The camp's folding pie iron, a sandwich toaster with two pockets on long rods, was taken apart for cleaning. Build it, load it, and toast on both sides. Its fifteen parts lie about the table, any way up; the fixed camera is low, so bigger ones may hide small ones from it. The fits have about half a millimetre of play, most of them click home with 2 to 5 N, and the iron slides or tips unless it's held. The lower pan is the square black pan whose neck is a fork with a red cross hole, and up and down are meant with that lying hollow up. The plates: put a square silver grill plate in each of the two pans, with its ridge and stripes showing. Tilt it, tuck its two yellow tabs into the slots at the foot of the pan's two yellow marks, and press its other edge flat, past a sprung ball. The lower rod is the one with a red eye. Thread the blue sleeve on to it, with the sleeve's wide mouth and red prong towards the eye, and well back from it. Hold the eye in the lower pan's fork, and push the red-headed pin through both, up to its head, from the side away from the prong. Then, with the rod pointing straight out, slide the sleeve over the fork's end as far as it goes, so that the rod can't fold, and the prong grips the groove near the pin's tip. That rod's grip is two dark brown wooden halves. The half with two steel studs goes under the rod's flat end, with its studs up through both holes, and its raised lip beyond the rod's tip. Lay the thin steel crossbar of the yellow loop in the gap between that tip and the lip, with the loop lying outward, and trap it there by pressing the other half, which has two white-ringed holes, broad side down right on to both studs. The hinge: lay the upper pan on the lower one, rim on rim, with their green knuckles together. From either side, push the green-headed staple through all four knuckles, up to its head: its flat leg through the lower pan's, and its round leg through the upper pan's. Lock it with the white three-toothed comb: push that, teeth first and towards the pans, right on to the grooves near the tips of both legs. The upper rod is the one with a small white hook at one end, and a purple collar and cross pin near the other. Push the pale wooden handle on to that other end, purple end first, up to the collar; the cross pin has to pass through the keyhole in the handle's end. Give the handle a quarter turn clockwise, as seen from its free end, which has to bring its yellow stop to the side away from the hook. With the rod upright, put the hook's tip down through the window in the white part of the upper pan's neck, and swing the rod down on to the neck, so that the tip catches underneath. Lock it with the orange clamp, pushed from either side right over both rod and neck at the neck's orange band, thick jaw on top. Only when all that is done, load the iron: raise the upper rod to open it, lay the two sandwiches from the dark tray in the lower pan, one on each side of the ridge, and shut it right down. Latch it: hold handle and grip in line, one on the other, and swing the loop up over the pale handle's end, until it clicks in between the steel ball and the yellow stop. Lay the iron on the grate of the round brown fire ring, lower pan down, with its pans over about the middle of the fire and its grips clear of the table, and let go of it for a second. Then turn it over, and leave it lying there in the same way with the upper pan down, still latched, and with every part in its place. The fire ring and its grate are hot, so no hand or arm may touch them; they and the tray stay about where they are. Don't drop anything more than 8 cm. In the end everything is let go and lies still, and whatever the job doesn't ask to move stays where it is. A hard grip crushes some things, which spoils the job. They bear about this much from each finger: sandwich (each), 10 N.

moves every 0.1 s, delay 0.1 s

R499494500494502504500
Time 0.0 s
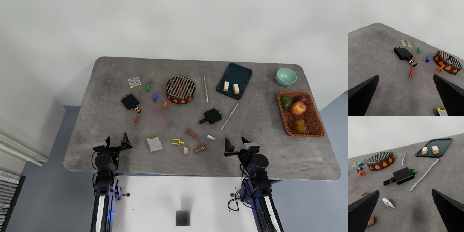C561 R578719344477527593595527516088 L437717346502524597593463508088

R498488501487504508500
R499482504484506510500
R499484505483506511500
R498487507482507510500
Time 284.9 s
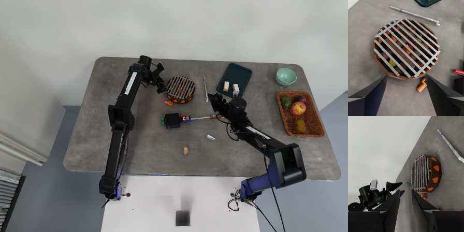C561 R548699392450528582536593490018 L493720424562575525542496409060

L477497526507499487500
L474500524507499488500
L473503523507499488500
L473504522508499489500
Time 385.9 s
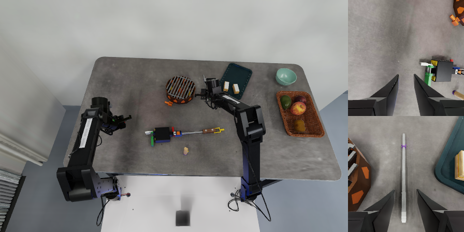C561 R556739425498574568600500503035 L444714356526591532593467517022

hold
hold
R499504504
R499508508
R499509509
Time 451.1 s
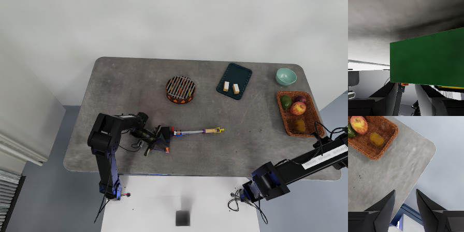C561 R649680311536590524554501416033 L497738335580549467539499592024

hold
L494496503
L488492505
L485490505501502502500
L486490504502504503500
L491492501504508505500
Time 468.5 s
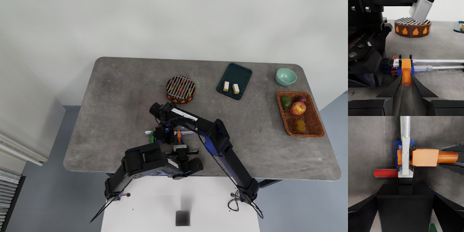C561 R496744357500600501509501400076 L512738349493530595600500507011

L499500506
L499500508
L499500509
L500500507
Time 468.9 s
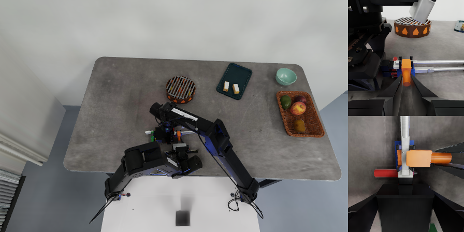C561 R496744357499600501509501400076 L512738351493530595600501507011

L500500506
R499500498 L499500505
R499500498 L499500505
R499500498 L499500506
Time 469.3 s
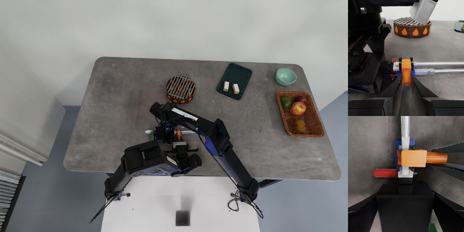C561 R497744358499600501509501400076 L512738353494530595600501506011

L499500506
L499500505
L499500503
L500500503
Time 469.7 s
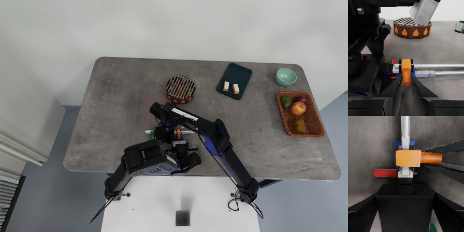C561 R496744358500600502509502400076 L512738354494530595600501506011

L500500503
L500500503
L500500503
L500500502
L500500502
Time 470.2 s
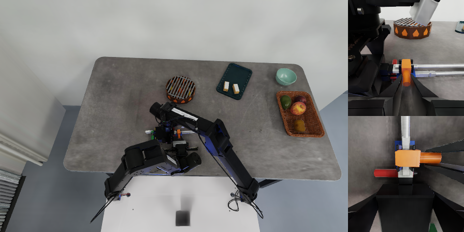C561 R496744358500600502509502400076 L512738354493530595600501507011

hold
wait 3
R500500499500500500514 L500500501500500500515
R501500500 L500500501500500500515
R501500500500500500511 L500500501500500500512
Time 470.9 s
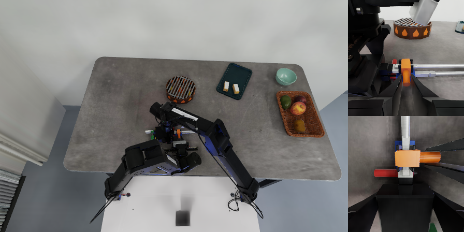C561 R496744359499600503508503400080 L512739354494530595600501506017

R505501496 L497499502
R506501495498500497500 L497499502
R506501495498500497500 L497499502
R506501495498500497500 L497499502
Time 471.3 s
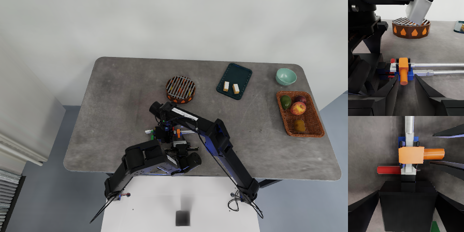C561 R495744359497600504508504400085 L513739354495530595600500506023

R506502495498500497500 L497499502
R506502495498500497500 L497499502
R505493496498500498500 L497499502
R505485496498500498500 L497499502
R505477497498499498500 L497500501
R504473503 L498500498
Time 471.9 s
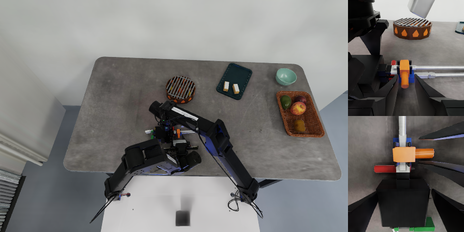C561 R495741357498600500508500400086 L512738355493530595600500507023

R509469516503504500500 L500500496
R514468526504508501500 L501500496
R515474529505508500500 L501500497
R520485537505511501500 L500499494
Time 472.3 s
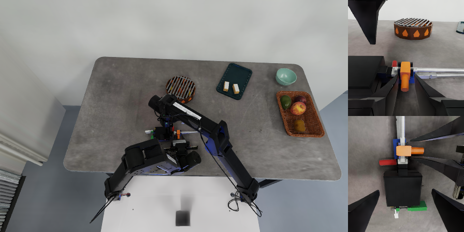C561 R496729358497600498504499400087 L512738355493530595600501507023

R524495543505514502500 L501498490
R523498543506514502500 L501497489
R522498545508514503465 L501496490
R524498546508515503465 L500495491
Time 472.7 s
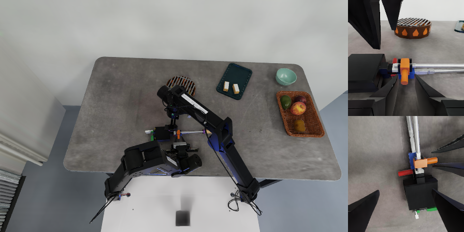C561 R503727368494600499488499401081 L512738352493530595600502507023

R524498545508514503477 L501495491
R526497545508515504494 L501493492
R528497544508515504500 L501490493
R528496543508515503500 L501489494
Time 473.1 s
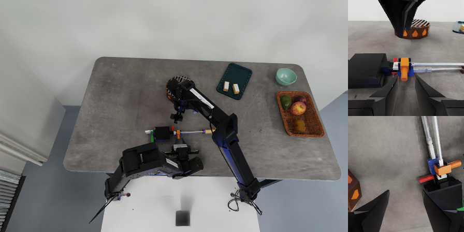C561 R511729379491600503470500405053 L512736349493530595600502507023

R530495543509515503500 L501482495499499499509
R532495542509515503500 L502476497499499499509
R533495543509515503500 L502472498499499499506
R534494542509515503500 L503475501497499497500
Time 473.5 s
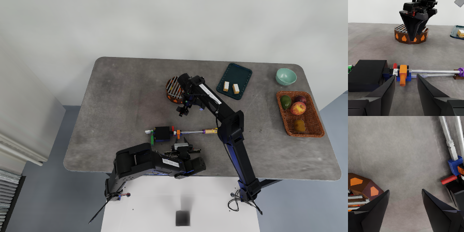C561 R521729391487599509451502413053 L514727347493530595600500507032

R536494540508515503500 L504476504495498495500
R537494539508514502500 L506477506493498493500
R539494539509515502500 L507488507491497492500
R540494537509515502500 L509498508489496491500
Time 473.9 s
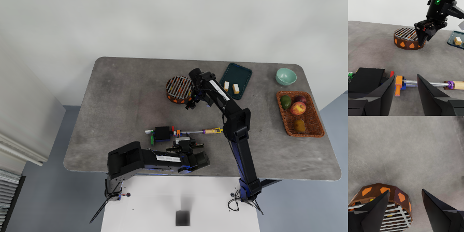C561 R531729399485598514438502421053 L516718349493535593599494510032

R541493537509515502500 L509504509488495491500
R529492529508510501500 L505506505492497495500
R531493527508510500500 L504507505492497495500
R535493527508511501500 L507508506491496493500
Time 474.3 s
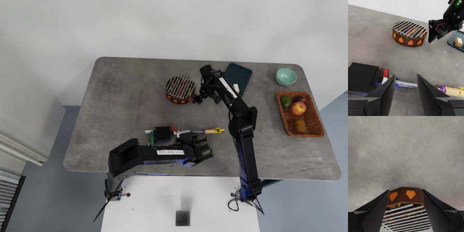C561 R541729406484597519427502431053 L519718352492546589598486516032

R543492532509514501500 L508507508490494491500
R536492528509511500500 L505507505493496494500
R535492525509511499500 L504507504492495494500
R537491525508512500500 L505507505491494493500
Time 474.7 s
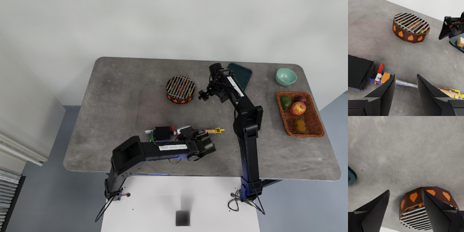C561 R551729412484596524419501442053 L521719355492554584595478523032

R545490529509514500500 L505507507490493492500
R539491524508511499500 L502507504493496495500
R538491522508510499500 L502506503493495495500
R540491522508511500500 L503506503491494494500
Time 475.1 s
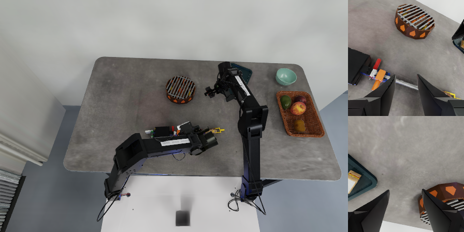C561 R561729417485594529412501453053 L523720357491562578591473532032

R547490524509513500500 L503506505490492492500
R540491520508511499500 L501506503492494495500
R540490519509511498500 L501506502493494495500
R542490519509512499500 L501506502492493495500
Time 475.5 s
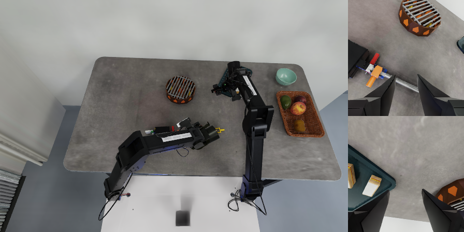C561 R572729420486593534407499464053 L524721359491570571585468541032

R549489520509513499500 L501506503490491493500
R541490517508510498500 L500505502493494496500
R541492516508510498500 L499505501493494496500
R544494516509512499500 L500505501491492495500
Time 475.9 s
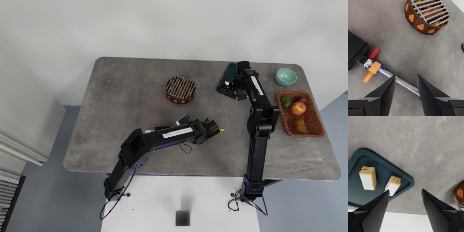C561 R583728423489591539403498476053 L525721360491576564579466551032

R550495517509514499500 L499505502490490494500
R542492515508510498500 L498505501493493496500
R536502515508508497500 L498505500492493496500
R533515516507508497500 L499504501490490494500
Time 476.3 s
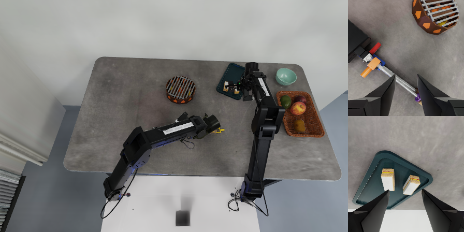C561 R594729426491589544401496488053 L525722361491582557571465561032

R531515516507507497500 L498504501491490495500
R524505514506505497500 L497504499489488494500
R520496511505504496500 L497504498487486493500
R516493509505503496500 L495503499486484492500
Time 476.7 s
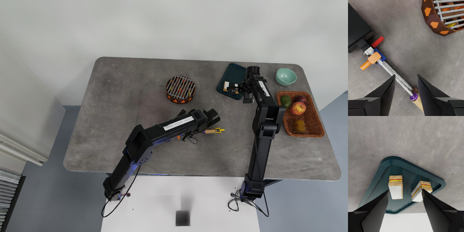C561 R598735427493588546400496492053 L525721363492588547559467573032

R514494508505502496500 L494503498486483493500
R514494508504502496500 L494502496486483494500
R514492509504502496500 L494501495485482494500
R512494507504501496500 L493500494485482494500
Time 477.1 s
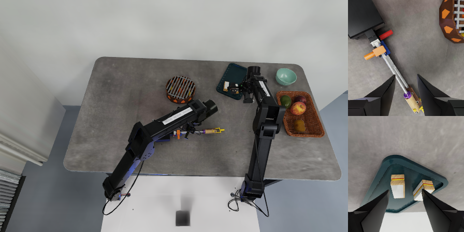C561 R599735428493588548400496493053 L524720363494595531539473588032

R508499503502501497500 L492500493485482495500
R505500501 L492500492485482495500
R503498501 L492500492485481496500
R501498501 L493509493485481496500
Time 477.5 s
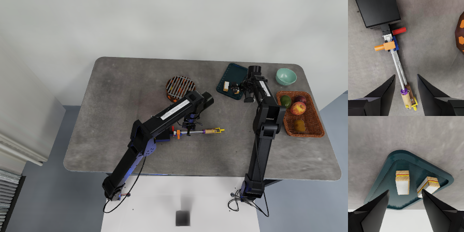C561 R601734430496587549400499494053 L523719362497599515517485598032

L494518492485481497500
L496523493490487498500
L498522495494494500500
L500517497497498499500
